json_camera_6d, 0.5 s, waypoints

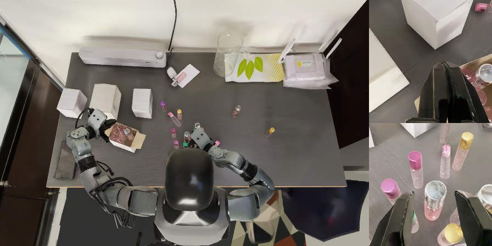R 23 54 991, -61 -39 70, 71 -66 25, 36. L -280 -6 995, 58 -35 73, 72 65 -25, 0. Camera 1053, -1 -35 -94
{"right": {"position": [0.023, 0.054, 0.991], "rotation": [-0.365, -0.640, -0.676, 0.707, -0.663, 0.246], "gripper": 0.036}, "left": {"position": [-0.280, -0.006, 0.995], "rotation": [0.386, -0.673, -0.631, 0.717, 0.649, -0.254], "gripper": 0.000}}

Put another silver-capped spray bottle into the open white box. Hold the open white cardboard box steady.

{"right": {"position": [0.007, 0.041, 1.009], "rotation": [-0.344, -0.626, -0.700, 0.708, -0.662, 0.245], "gripper": 0.034}, "left": {"position": [-0.277, 0.004, 1.026], "rotation": [0.388, -0.677, -0.626, 0.717, 0.648, -0.256], "gripper": 0.000}}
